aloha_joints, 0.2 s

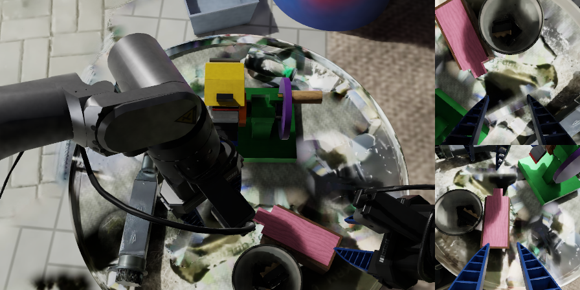R joints -63 -97 79 -136 97 -28 77, 296 -152 99, 24 53 -81, 92 -39 2, 43. L joints -89 50 -83 -92 -72 -67 -8, 339 42 80, -21 -25 -95, -66 75 -5, 58. Camera 126 34 797, 41 1 -91, 3 -100 0
[-1.554, 0.864, -1.456, -1.610, -1.250, -1.177, -0.132, 0.57, -1.106, -1.685, 1.371, -2.372, 1.687, -0.492, 1.351, 0.42]

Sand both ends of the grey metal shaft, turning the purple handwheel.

[-1.558, 0.879, -1.460, -1.617, -1.260, -1.204, -0.062, 0.57, -1.137, -1.662, 1.352, -2.335, 1.631, -0.530, 1.309, 0.41]
